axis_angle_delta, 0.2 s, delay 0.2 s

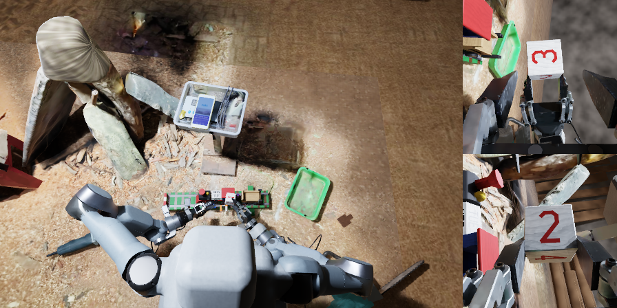R 326 -27 280, 74 67 -4, 18 -15 97, 45. L 312 58 297, 48 -86 -17, 11 -14 98, 62. Camera 25 -30 1568, 40 1 -92, 3 -100 0

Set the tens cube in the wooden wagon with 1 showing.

right position: 0.2 1.5 0.5; rotation: -0.24 -0.70 0.67 3.3; gripper: 0.0
left rotation: 0.78 0.61 -0.16 0.1; gripper: 6.2
